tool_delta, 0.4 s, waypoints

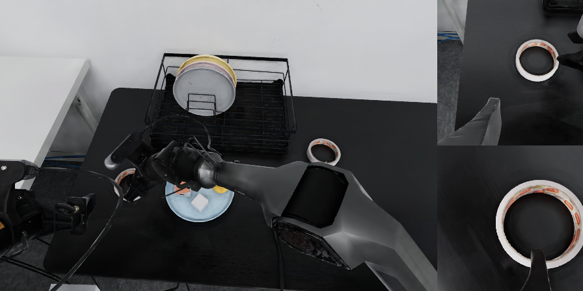R -193 581 299, -54 79 30, 51 2 86, 43. L -263 412 168, 4 77 64, 100 0 -7, 98. Camera 671, 0 83 56, 100 0 0

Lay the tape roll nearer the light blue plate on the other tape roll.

R506500499499502500499 L500500499499499501501
